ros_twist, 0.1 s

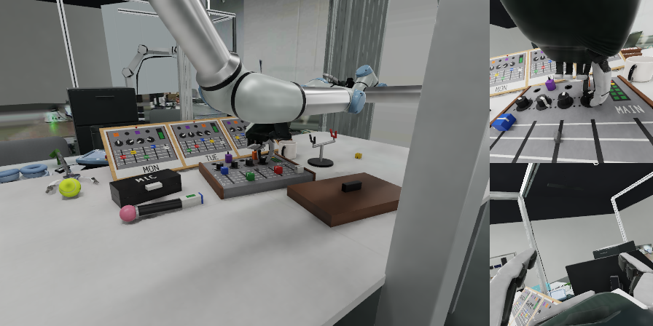R 771 -800 395, 59 71 37, 80 -53 -27, 94, tips 37 78 213, 34 190 206, 11 102 144, -14 105 142, -31 108 141. L 498 -133 62, 0 0 -100, 100 6 0, 36, tips -31 93 213, -32 144 213, -14 98 148, 10 103 143, 26 109 141. Camera -361 557 398, 78 -54 -31, -57 -82 0

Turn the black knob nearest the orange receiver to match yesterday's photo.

right_twist: {linear: {x: 0.000, y: 0.000, z: 0.000}, angular: {x: 0.00, y: 0.00, z: 0.00}}
right_gripper: {position: 0.094}
right_thumb: {thumb_x: 0.000, thumb_y: 0.000, thumb_z: 0.000}
right_index: {index_x: 0.000, index_y: 0.000, index_z: 0.000}
right_middle: {middle_x: 0.000, middle_y: 0.000, middle_z: 0.000}
right_ring: {ring_x: 0.000, ring_y: 0.000, ring_z: 0.000}
right_little: {little_x: 0.000, little_y: 0.000, little_z: 0.000}
left_twist: {linear: {x: -0.005, y: -0.014, z: 0.009}, angular: {x: -0.04, y: 0.01, z: -0.02}}
left_gripper: {position: 0.027}
left_thumb: {thumb_x: 0.000, thumb_y: 0.000, thumb_z: 0.000}
left_index: {index_x: 0.002, index_y: -0.012, index_z: -0.004}
left_middle: {middle_x: 0.000, middle_y: 0.000, middle_z: 0.000}
left_ring: {ring_x: 0.000, ring_y: 0.000, ring_z: 0.000}
left_little: {little_x: 0.000, little_y: 0.000, little_z: 0.000}
